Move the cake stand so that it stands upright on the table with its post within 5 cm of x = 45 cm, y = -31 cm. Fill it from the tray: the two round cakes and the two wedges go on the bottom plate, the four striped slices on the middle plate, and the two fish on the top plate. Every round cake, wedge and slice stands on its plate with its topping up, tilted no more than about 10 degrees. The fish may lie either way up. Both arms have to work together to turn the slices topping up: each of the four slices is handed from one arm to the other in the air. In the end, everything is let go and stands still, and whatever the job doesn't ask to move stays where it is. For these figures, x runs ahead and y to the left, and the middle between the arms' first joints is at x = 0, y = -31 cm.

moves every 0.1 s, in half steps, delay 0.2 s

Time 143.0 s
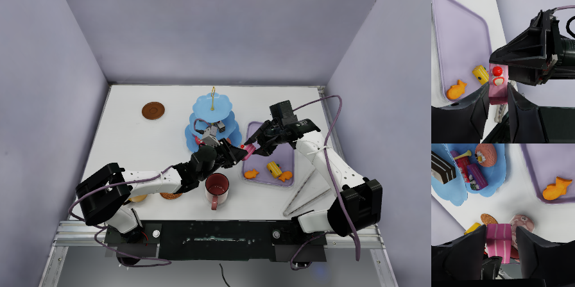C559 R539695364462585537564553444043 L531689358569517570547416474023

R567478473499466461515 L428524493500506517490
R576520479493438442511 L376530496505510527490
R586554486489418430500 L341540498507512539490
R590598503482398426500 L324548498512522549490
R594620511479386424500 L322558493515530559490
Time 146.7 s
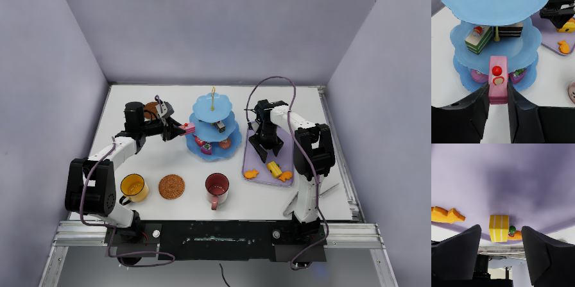C559 R564729369504599486587504549059 L476695386588524541544494410023

R502536490 L548490545509492499490
R501530492 L546492542509492499490
R500524494 L544492542510492497490
R499514496 L537494539510490497490
R499510496 L532494535510490497490
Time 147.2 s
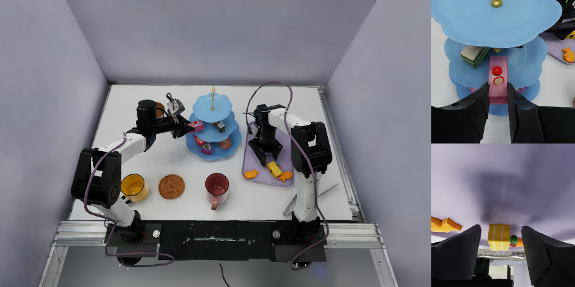C559 R565734368505598483588504548059 L485698391588524541544493411023

R499506496 L524496534510490497490
R500506494 L517498534511490498490
R501504492 L512502532511490500490
R501504492 L509502529509490499490
R501504492 L508500524507492498490
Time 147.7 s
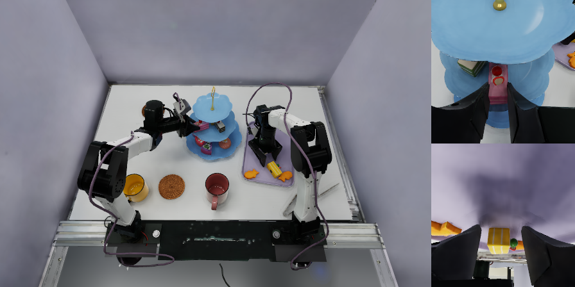C559 R565735368504599484588504547059 L489700394587523543545493411023

R501504492 L505500521506492500490
R501504492 L506500513506496500490
R501504492 L507500505506500502490
R500504494 L507500505
R500504494 L507500505
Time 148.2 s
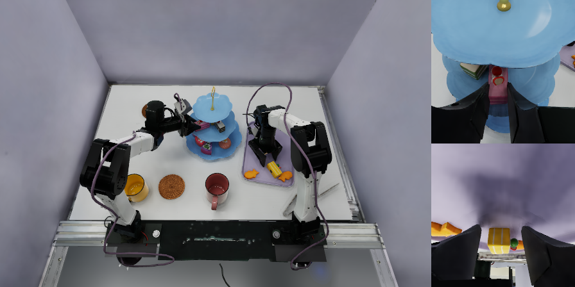C559 R565735368505599484589503546059 L490701396587522544546495411023

R500504494 L507500505
R500504494 L507500505
R500504494 L507500505
R500504494 L505500504
R500504494 L502498505
R500504494 L501498504
R500504494 L499498504
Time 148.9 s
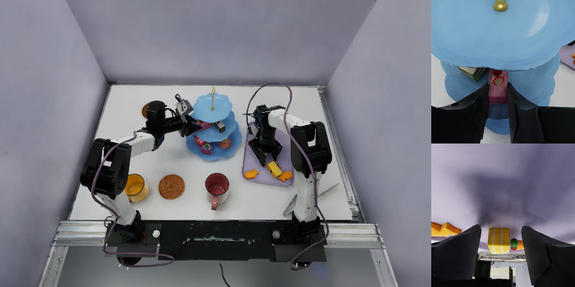C559 R565735368505599484589503546059 L490702396587522543545496411023

R500504494 L499498504
R500504494 L497498503
R500504494
R500504494
R500504494
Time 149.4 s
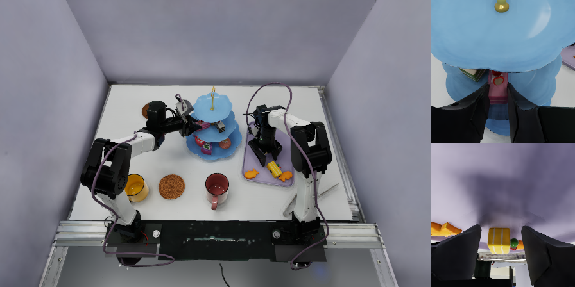C559 R565735368505599484589503546059 L490702396587522544546497411023

R501502492 L500498500501500498514
R500500487 L500498500501500498514
R500496489501498503500 L501498498501500498513
R499490491503498503500 L499498497
R498490495505498504460 L490504488496500501500
R496490501505498504460 L482506481494502500500
R492488504506498506460 L475506474494502500500
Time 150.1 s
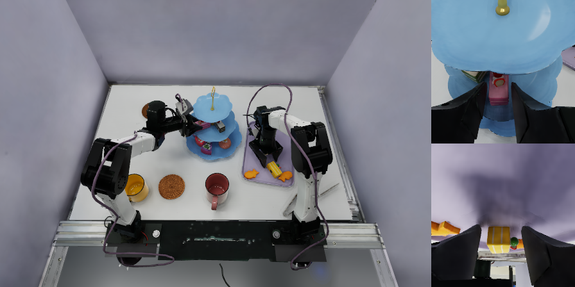C559 R566736367506598483589502546054 L491701397587521545546498411036

R490488505505500508471 L468504471496502501500
R490472505505500508472 L464498466496504501500
R490456505505500508472 L466490464
R490434509507500509490 L464488459497506501500
R488410515509500510490 L461492456496506501500
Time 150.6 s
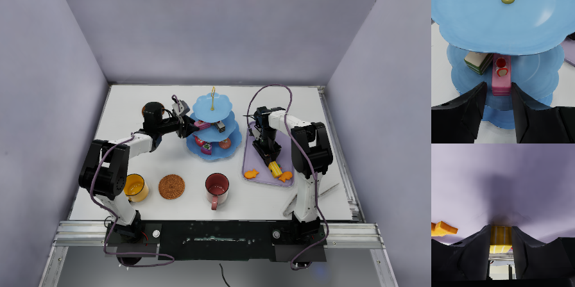C559 R566736367508598483589501546029 L487702396586522546547497412036

R479386516510506512490 L454496451494506500500
R468370512513514517490 L448498449494506500500
R436368489508538524490 L453496441498508506500
R407372469504558529490 L460494434502512511500
R368376452493586538490 L495484415517520530527
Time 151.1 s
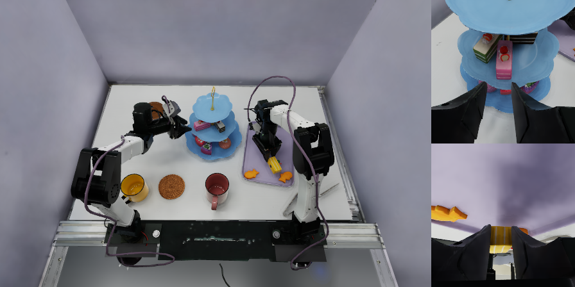C559 R563726369503599485590504543029 L478698392586521547548499412036

R340376442484606545490 L523478402532526548527
R324382440470620549490 L549472375548536568520
R319388441458626551490 L566468360560540586500
R322392440442626549490 L556472352566540599500
R326396441427622548490 L538474359572536607500
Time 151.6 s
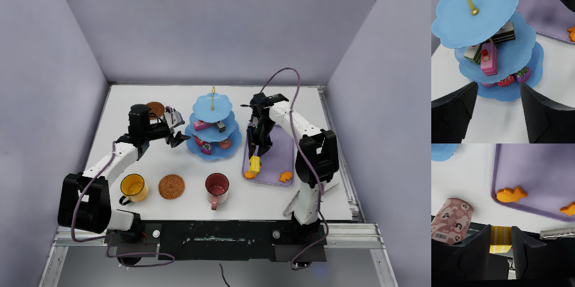C559 R541711361477596483597522492029 L482689378586530541534528410063

R342402455421612542490 L516476368575532610500
R358408468416602538490 L497480378576528613500
R397420484432580531490 L480478397578522613500
R429432496445562523490 L469472416581520610500
R458438504470538519490 L463478455572512594500
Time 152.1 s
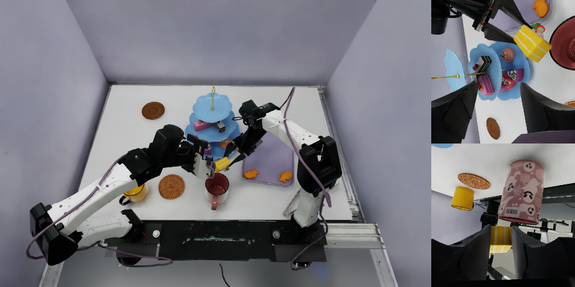C559 R515703350447580471564515425029 L499678347575555536479572434063

R473442503486522516490 L463490485562506580500
R481446500496510516490 L463510521543496556500
R487448495501504515490 L470518530529494538500
R489450494505500515490 L477512528518494521500
R489452494505500515490 L482510519510496514500
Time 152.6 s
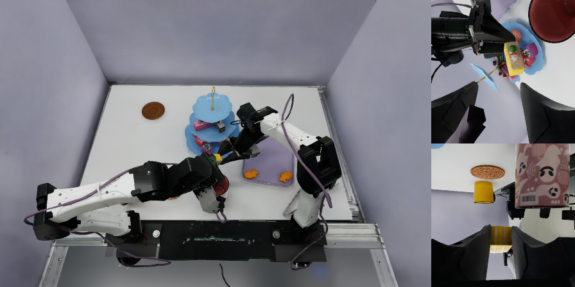C559 R509701351439573469545500410029 L501675336554568550439572468063

R491456495506498513490 L484512514505496510500
R493470495505498510490 L485512512503496510500
R494486498502498505490 L486510510502496507500
R496496501 L484510509502496507500
L485510507502496507500
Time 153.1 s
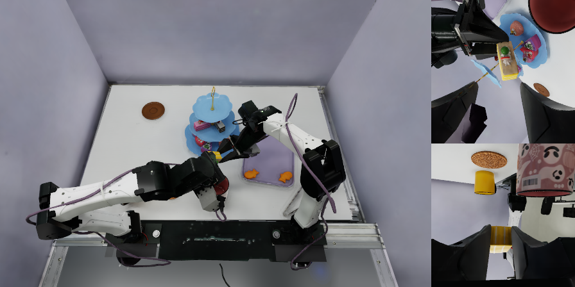C559 R508695350434569471544504410029 L501675337551568553435571472063

L487510506502496507500
R501500504 L489510502501498504500
R501500504 L491510501
R501502504 L492510499
R501504504 L494504498
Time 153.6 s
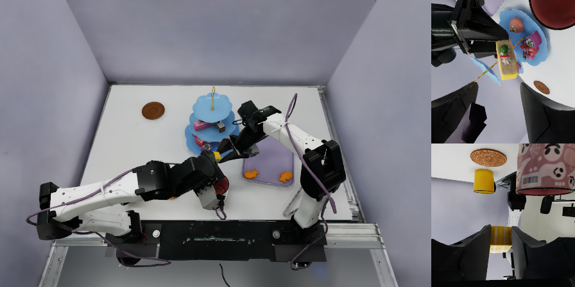C559 R508694349434569471544504410029 L500676339549568555435570471063

R501504503 L496502499
R501504503
R501504503
R501506503
R502506501 L501496498
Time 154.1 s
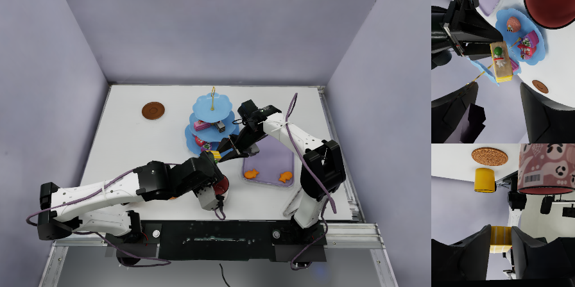C559 R508694350434569471544505410029 L499677339548569555434569471063

R500506500
R502506501
R502506501
R502506501
R502506501
R500506500
R500506500
R502506501
R500506500
R502504501
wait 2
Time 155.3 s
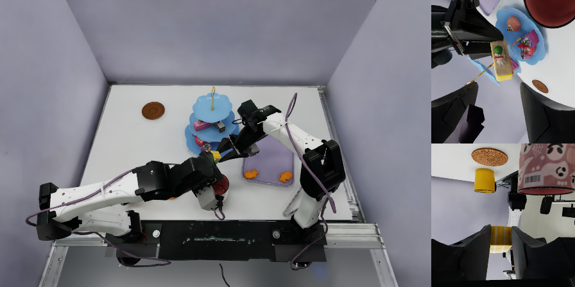C559 R508694350434569471544505411029 L499677339548569555434569471063

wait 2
L500500500501502498500
L499500502500502494500
L496504505501506485500
L493506508500510477500
L493508512502512471500
L503502514504516465500
L519500513503516469500
L527502514503514474500
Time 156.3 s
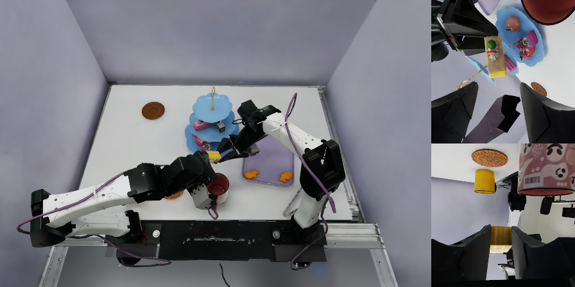C559 R508694350434569471544505411029 L495679340553565554438574472063

L537502515503512480500
L539508514504510484500
L537508515502506488500
L532510516501504492500
L525508513501504492500
